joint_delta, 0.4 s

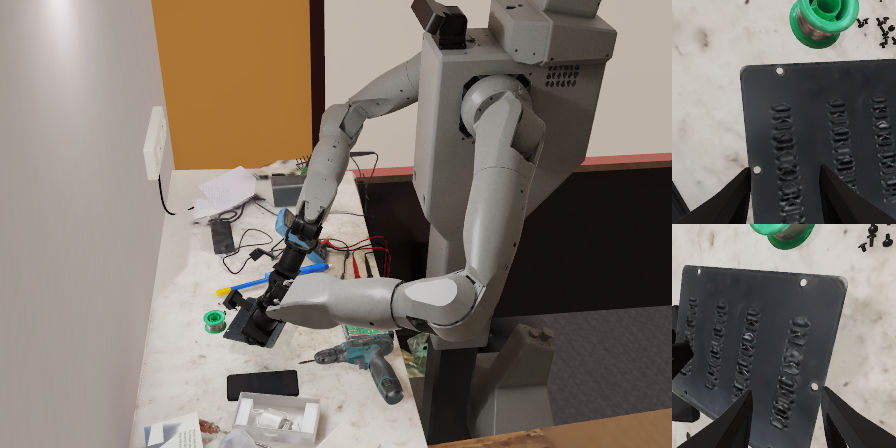R joints -48 -28 86 97 -123 7 -50, 527 104 75, 47 37 -80, -18 -85 -50, 42. L joints 41 57 -70 -93 76 39 -1, 582 222 68, 34 -42 -84, -50 -84 21, 42. Camera 525 1582 1316, -9 -82 -56, -99 11 0

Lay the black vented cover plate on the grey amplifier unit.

R504469517563518489516499 L443543518397579459398499
